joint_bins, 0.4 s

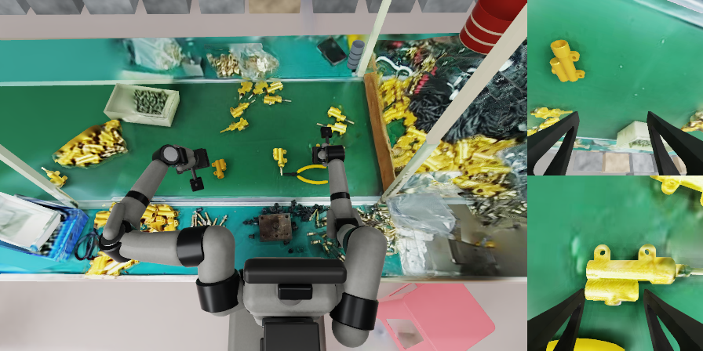R joints -17 -1 0 -79 2 64 -4, 604 -178 16, 51 4 -86, 8 -100 -1, 62. L joints -32 68 -31 -105 -63 -44 -52, 484 330 137, 36 12 -93, -30 95 0, 72. Camera -114 44 1196, 46 2 -89, 2 -100 -1

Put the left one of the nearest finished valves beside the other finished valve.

128 128 128 129 127 128 128 177 128 128 128 128 128 128 128 207
